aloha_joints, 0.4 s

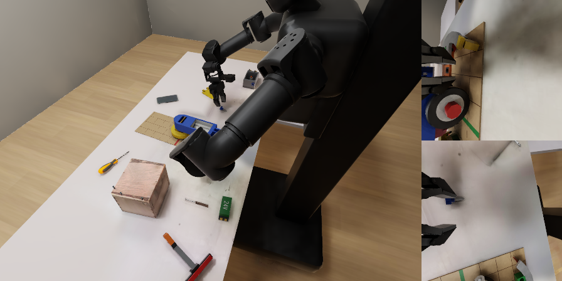R joints -51 -48 78 -68 26 -54 63, 318 -263 76, -32 14 -94, 30 95 5, 48. L joints -53 50 -106 -101 -151 -7 22, 258 60 54, -9 -70 -71, 99 -10 -3, 22. Camera 57 743 851, 21 -65 -73, -95 -31 0
[-0.931, 0.880, -1.846, -1.769, -2.629, -0.128, 0.388, 0.21, -0.884, -0.832, 1.368, -1.184, 0.457, -0.938, 1.100, 0.45]

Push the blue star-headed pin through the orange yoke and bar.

[-0.931, 0.880, -1.846, -1.769, -2.629, -0.128, 0.388, 0.00, -0.903, -0.851, 1.363, -1.210, 0.560, -0.967, 1.065, 0.46]
